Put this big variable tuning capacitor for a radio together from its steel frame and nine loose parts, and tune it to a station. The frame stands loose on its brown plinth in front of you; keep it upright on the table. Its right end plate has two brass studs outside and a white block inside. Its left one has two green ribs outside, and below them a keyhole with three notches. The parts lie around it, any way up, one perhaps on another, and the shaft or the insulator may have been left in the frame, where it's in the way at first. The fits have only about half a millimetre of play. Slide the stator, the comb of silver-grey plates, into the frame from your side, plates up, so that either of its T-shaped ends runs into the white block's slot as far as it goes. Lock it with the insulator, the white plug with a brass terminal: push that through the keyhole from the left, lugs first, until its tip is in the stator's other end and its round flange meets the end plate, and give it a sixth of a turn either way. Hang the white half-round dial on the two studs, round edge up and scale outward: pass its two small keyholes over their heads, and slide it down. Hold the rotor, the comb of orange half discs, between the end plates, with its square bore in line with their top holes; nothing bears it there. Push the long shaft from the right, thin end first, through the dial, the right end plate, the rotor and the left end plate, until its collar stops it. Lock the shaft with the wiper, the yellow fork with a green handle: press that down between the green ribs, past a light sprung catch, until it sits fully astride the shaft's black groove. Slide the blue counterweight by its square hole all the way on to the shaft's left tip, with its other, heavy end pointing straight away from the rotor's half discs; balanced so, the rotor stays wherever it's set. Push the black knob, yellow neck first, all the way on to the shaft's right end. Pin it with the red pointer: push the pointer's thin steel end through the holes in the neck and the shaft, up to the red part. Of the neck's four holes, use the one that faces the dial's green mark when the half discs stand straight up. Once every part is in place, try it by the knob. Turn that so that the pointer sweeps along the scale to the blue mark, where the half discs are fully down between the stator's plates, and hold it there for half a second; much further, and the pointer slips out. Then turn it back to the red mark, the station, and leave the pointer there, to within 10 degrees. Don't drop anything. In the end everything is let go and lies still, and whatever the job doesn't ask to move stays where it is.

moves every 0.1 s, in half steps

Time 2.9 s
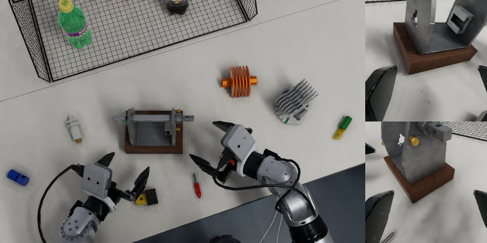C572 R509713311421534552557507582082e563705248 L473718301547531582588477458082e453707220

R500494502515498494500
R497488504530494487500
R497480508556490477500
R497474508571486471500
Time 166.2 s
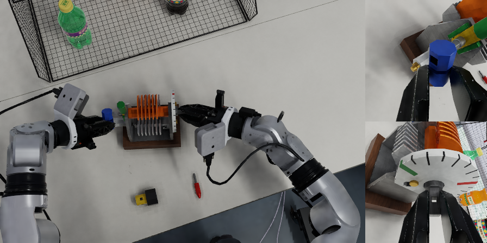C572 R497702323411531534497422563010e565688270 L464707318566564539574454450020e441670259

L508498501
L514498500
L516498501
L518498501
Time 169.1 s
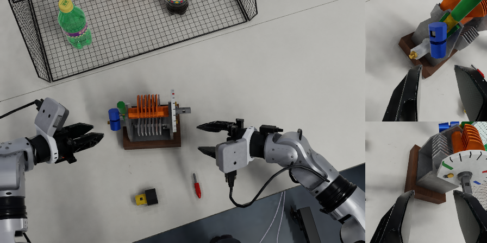C572 R506704306412543521493445583043e576684262 L457703312573550547567457440033e434673248

R449568389422488492516 L438470492574486492500
R442578392421486489511 L434468496577476500500
R438576407431484491506 L432468497569468511500
R441570426443484491500 L432466497562466518500
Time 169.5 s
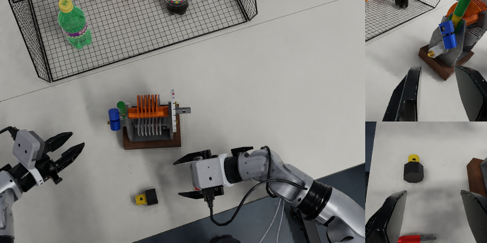C572 R495715289413549492483485597055e571689264 L447703309566528570575481436033e430679235

R451558452461490492500 L438466498548468520500
R460546471475494494500 L440472495533474519500
R480530487489498494500 L460478498518482513500
R491516494 L474488500509490507500
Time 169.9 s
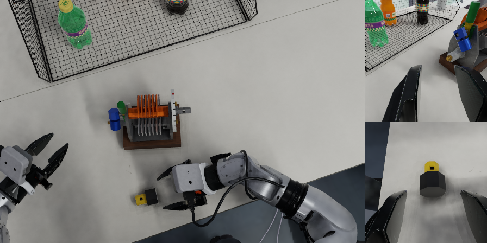C572 R488721284415549482479499598055e564692266 L441700308556519580582498443033e430679229

R502510500 L484494501503494505500
R500506500 L484498501501494504500
R500504500 L484502499499494504500
L484502499499494504500
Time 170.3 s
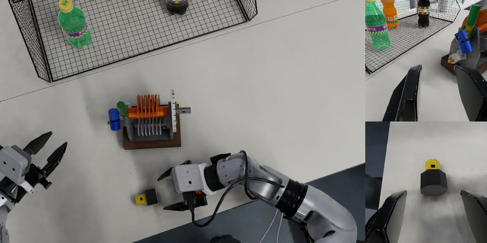C572 R488721284415550482479500598055e564692266 L440699308555518581583499444033e430679229

L486502498497494504500
L490500498
hold
hold
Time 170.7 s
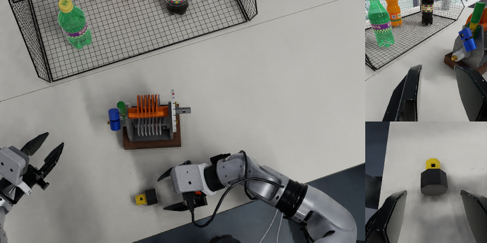C572 R488721284415550482479500598055e564692267 L439699308553519582584500445033e429679229

hold
R492506497502498490500
R485510494503496480500
R483510493504496472500
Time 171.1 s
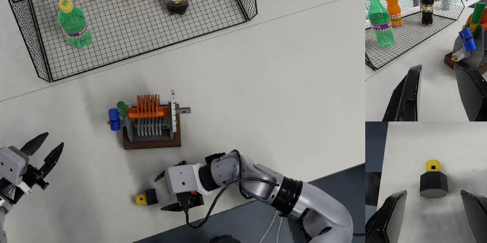C572 R486722283419556481477500597055e562691269 L439699308553520582584500446033e429679229

R489512494505498468500
R486516498505502470500
R484520497504506476500
R484520499503506482500
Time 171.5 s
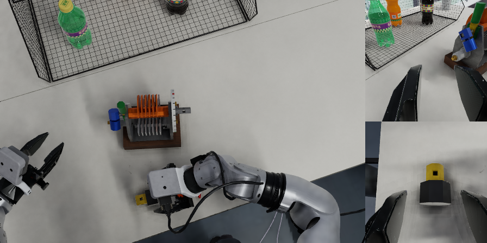C572 R483724282429568483477501597055e556690273 L439699308553520582584500446033e429679228

R489518502502504488500
R491516503501502494500
R491516503
R489514502
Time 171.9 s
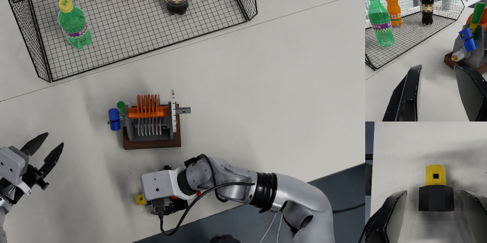C572 R481727282431571483478501597055e553690274 L439699308553520582584500446033e429679228

R488514502
R491510503
R495506503502502500460
R500502502502502500460
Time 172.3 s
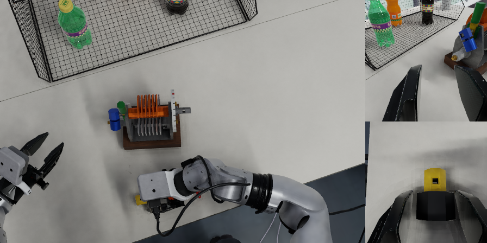C572 R480728282431571484478501598037e552691274 L439699308553520582584500446033e429679228

R500502502502500500460
R500502500500500500469
R500502500500500500469
R500502500500500500469
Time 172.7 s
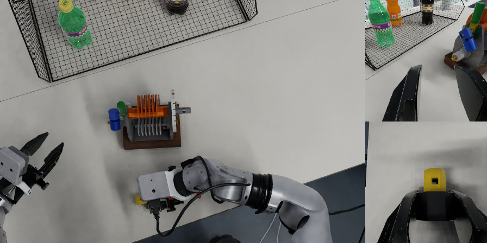C572 R480728282431571484478500598032e552691274 L439699308553520582584500446033e429679228

hold
hold
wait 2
R500488500
R502476500
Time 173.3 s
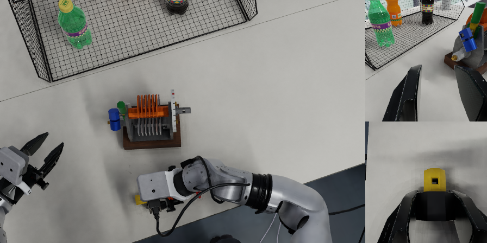C572 R480728282432571485478500598032e552690274 L439699308553520582584500446033e429679228

R507448505
R511422510
R539408533
R567408549
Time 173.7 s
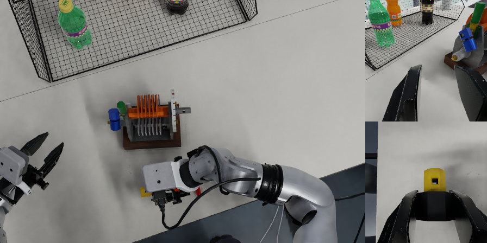C572 R485717286433572485479500598032e555685276 L439699308553520582584500446033e429679228

R588420571507502505490
R593430580515502508490
R597446592537504512490
R595456600557506513490
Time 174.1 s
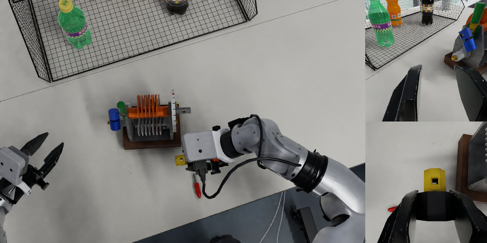C572 R500708298431572492482493598032e567677275 L439699308553520582584500446033e429679228

R594464610575510514490
R585464617583512515490
R554466608581512515490
R528468593575510512490
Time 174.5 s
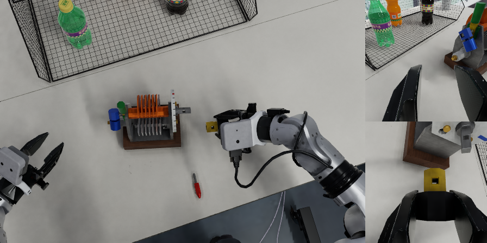C572 R516707318427561530491448585032e575678267 L439699308553520582584500446033e429679228

R492474562557508509490
R472480538540506506490e485526504
R465484519524504504490
R468486511514504502490
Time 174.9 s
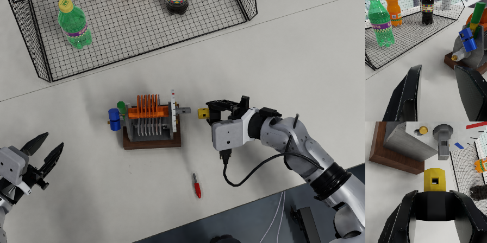C572 R511706324426551543495432573032e573682267 L439699308553520582584500446033e429679228

R484484510508504501490
R491484507
R499486506
R497486504
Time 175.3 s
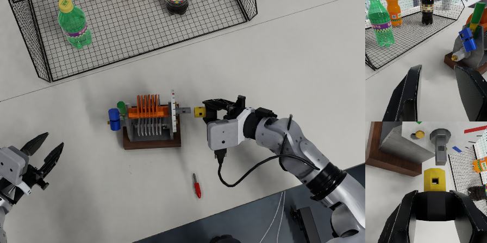C572 R510705324427551545496431572032e572682267 L439699308553520582584500446033e429679228

R497486506
R499486506
R499490504
R502492502
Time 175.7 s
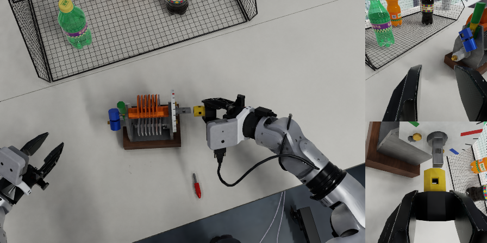C572 R509705324426550545496430572032e572682268 L439699308553520582584500446033e429679228

R502494502
R502496502
hold
hold
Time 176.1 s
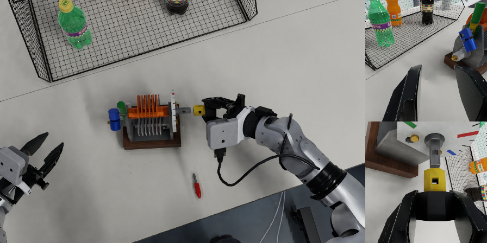C572 R509704325426550545496430571032e572682268 L439699308553520582584500446033e429679228

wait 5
R500498500498500500490
R500498498494500499490
R500500498492500499490
R500502498490500500490
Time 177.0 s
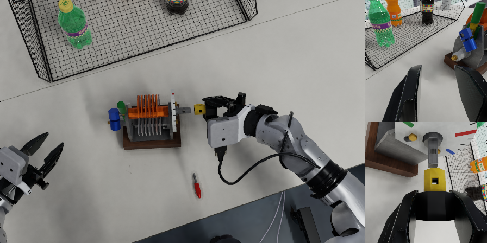C572 R510703325427551545496431572032e572682268 L439699308553520582584500446033e429679228

R494502497492500501490
R490502496
R486502496
R483502493
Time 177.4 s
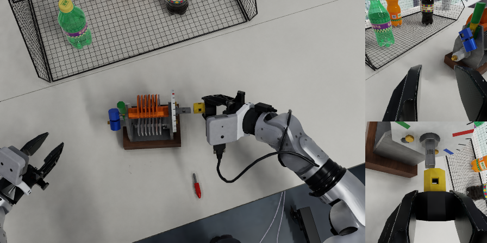C572 R509703325427552544497433574032e571681269 L439699308553520582584500446033e429679228

R483504493490498500490
R483504493484498499490
R487506494500498500490
R491506494518498503490
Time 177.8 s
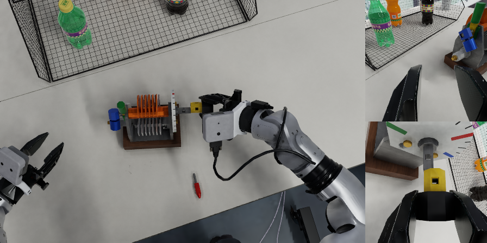C572 R508703326428553544497434575032e570681270 L439699308553520582584500446033e429679228

R489504492514496502490
R489502490498494500490
R491502491492496501490
R491502491494496501490
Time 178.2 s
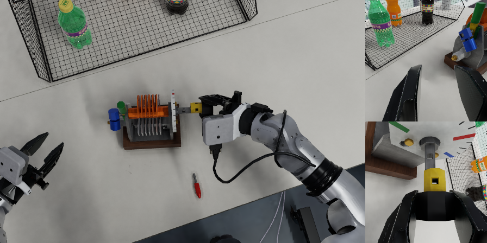C572 R508703326428552545497432573032e571682269 L439699308553520582584500446033e429679228

R491502493496496501490
R491502493
R491502493
R491502493
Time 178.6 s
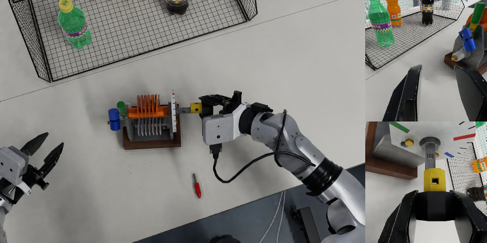C572 R508703325428553545497433574032e571682269 L439699308553520582584500446033e429679228

R491502493
R491502493
R497502493500498502490
R503502494504496503490
R503500494
R501498496
hold
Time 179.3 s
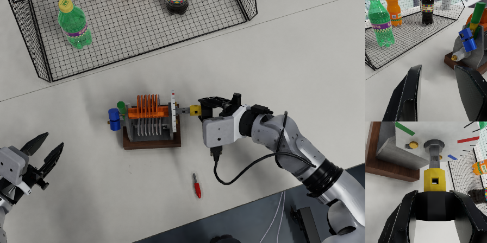C572 R507704324426551543496432574032e571682269 L439699308553520582584500446033e429679228

R502498500
R498498500494502499490
R496498499488502498490
R498498502502500498490
R500498502522500501490
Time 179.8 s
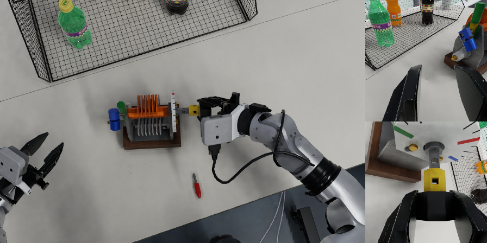C572 R507704324426552543497434575032e570682270 L439699308553520582584500446033e429679228

R502498502518500501490
R502498500502500498490
R504498501494500497490
R504498501
